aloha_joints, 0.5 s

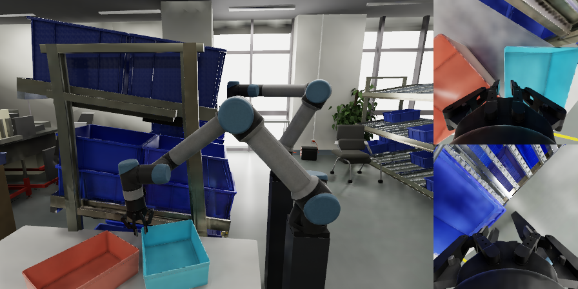R joints -203 -117 117 -89 -90 18, 325 -291 460, -1 0 -100, -65 -76 0, 85. L joints -185 -46 83 -122 -92 63, 692 367 143, -9 -3 -100, -92 -38 10, 27. Camera 304 1259 718, 8 -97 -22, -100 -8 0
[-3.223, -0.803, 1.454, -2.130, -1.610, 1.095, 0.32, -3.543, -2.041, 2.041, -1.557, -1.569, 0.310, 1.00]

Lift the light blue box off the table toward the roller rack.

[-3.197, -0.791, 1.472, -2.184, -1.680, 1.116, 0.32, -3.543, -2.041, 2.041, -1.557, -1.569, 0.310, 1.00]
